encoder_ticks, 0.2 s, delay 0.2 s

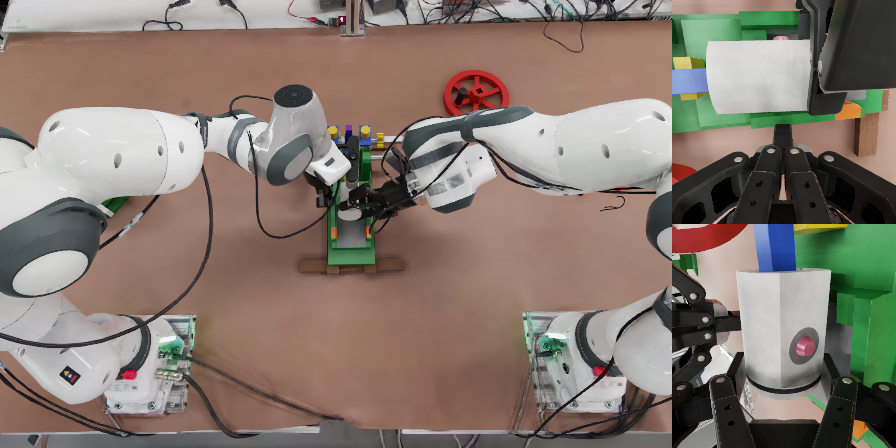R joints 34 21 19 -129 109 149 -47, 308 15 108, -9 80 -59, -10 -60 -80, 60. L joints -38 17 -11 -123 -15 139 55, 338 68 112, -17 -13 -98, -98 5 17, 0. Camera -47 30 1042, 33 2 -94, -1 -100 -3
2434,2289,2268,579,3287,3746,1513,60,1616,2244,1921,645,1874,3632,2672,0

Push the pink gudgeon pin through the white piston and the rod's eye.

2434,2277,2271,576,3276,3744,1523,19,1608,2245,1924,654,1885,3618,2645,0
